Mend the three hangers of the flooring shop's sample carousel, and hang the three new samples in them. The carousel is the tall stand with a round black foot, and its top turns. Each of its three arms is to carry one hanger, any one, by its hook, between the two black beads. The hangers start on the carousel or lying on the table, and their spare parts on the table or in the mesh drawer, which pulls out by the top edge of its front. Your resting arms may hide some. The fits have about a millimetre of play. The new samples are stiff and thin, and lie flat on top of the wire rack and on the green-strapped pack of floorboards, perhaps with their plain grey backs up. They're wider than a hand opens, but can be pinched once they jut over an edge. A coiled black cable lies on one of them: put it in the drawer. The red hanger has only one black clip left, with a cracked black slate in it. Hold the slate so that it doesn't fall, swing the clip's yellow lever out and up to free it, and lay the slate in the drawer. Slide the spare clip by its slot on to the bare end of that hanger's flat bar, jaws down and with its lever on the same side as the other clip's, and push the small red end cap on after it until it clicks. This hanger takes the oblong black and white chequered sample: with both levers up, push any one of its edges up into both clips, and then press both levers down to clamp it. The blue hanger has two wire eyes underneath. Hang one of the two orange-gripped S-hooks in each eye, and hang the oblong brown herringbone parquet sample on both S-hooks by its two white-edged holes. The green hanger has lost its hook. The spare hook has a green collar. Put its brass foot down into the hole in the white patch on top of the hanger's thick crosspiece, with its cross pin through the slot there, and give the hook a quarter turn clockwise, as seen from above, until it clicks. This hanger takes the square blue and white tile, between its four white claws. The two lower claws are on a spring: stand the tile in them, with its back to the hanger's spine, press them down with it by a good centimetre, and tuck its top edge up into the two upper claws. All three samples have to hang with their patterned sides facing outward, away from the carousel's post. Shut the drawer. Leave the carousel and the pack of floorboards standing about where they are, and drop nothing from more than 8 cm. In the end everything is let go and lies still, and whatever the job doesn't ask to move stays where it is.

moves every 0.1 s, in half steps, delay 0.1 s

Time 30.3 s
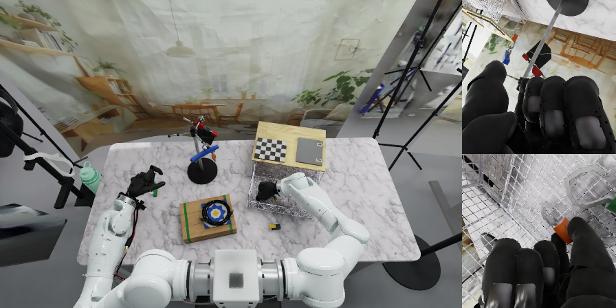C557 R536814393500600500597500475012e597736314 L422747381585542530474484595031e391734254

R499504498500500500490
R499502498500500500491
R499502498500500500491
R499502498500500500491
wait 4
R499466498
R499428498
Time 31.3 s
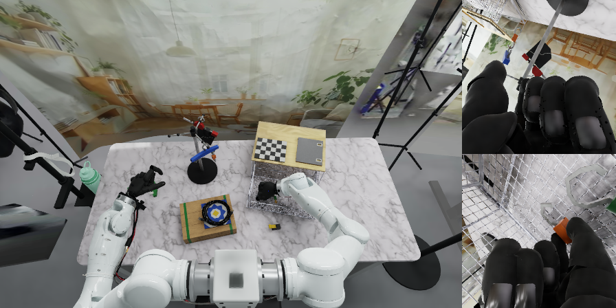C557 R536813392501600499597499475012e599735313 L422747381585542530474484595031e391734254

R496394508516498497491
R494380512528496493491
R485380507532496492491
R481382508536496491491
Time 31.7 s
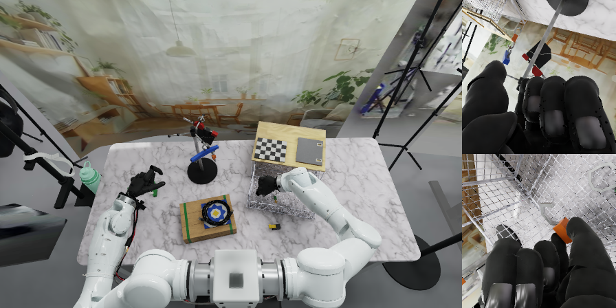C557 R535792394506599514597498475012e605731310 L422747381585542530474484595031e391734254

R462400507537496488491
R449414513537498485491e502490509
R435438512531500485491e485502523
R428456512529500484491
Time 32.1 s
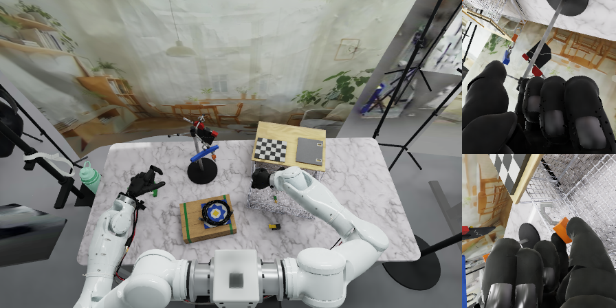C557 R527775397517591538596493474012e606730309 L422747381585542530474484595031e391734254

R439472508522500490491
R438480506521500491491
R433486513523502487491
R424490508520500489491e452514539
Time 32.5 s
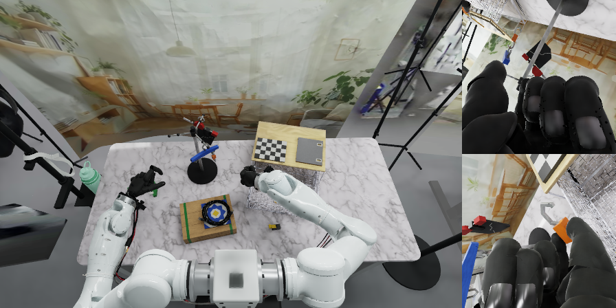C557 R515771400527581552595488470012e598734315 L422747381585542530474484595031e391734254

R427494508520500489491e450510540
R428498512520500486491
R419502509520500486491
R450502505512500493491
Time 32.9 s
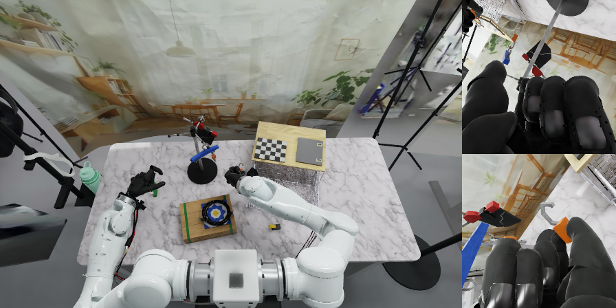C557 R501771402535569563593483467012e587738321 L422747381585542530474484595031e391734254

R448502503512498493491
R440500512518502488491
R420502506518500488491e430502534
R448502503512498493491e456492525
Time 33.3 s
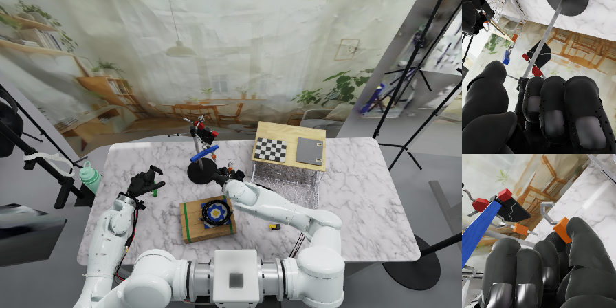C557 R489771403540559570591481464012e576740325 L422747381585542530474484595031e391734254

R451500506514498491491
R439498511518500488491
R420500503520496489491
R448500503512498493491
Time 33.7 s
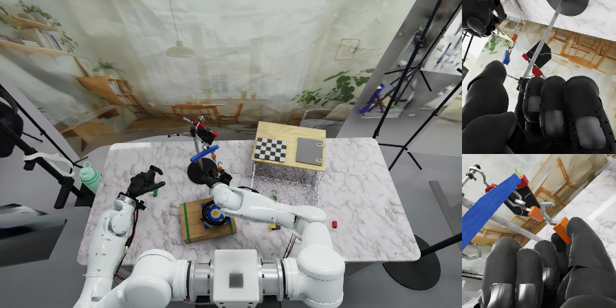C557 R477771405543547577590479463012e564740329 L422747381585542530474484595031e391734254

R451500503514498491491
R439492508520498489491
R429494501518494488491
R453494502514496491491e453484512
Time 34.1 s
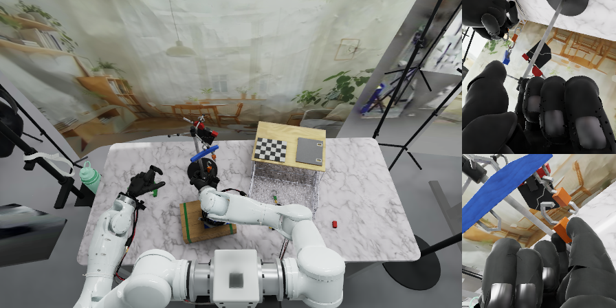C557 R465771405544534583589477462012e553739330 L422747381585542530474484595031e391734254

R464494503512498493491
R465492505512498493491
R463494502509496495491
R471496503509498495491
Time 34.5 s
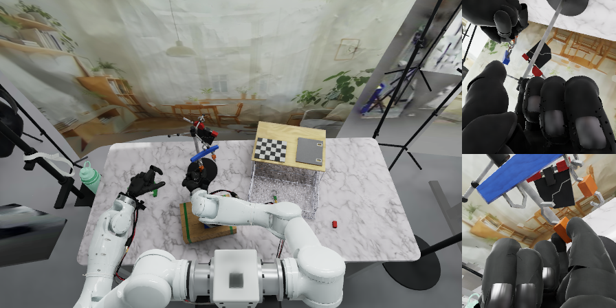C557 R458770406544526586589476461012e545737331 L422747381585542530474484595031e391734254

R478496502506498495491
R483496501505498496491
R484494503
R484496503504500499491
